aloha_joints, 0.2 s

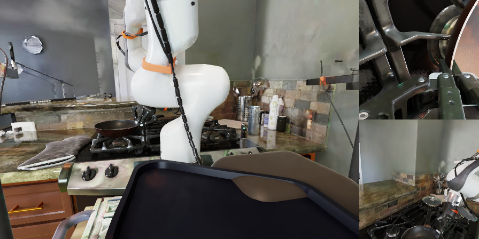R joints -21 -23 32 -163 66 138 -28, 368 130 90, 14 47 -87, 23 84 49, 4. Camera -488 90 295, 96 -18 -20, -18 -98 -2
[-0.363, -0.406, 0.561, -2.838, 1.152, 2.410, -0.486, 0.04]

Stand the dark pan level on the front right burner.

[-0.366, -0.471, 0.545, -2.838, 1.117, 2.350, -0.433, 0.00]
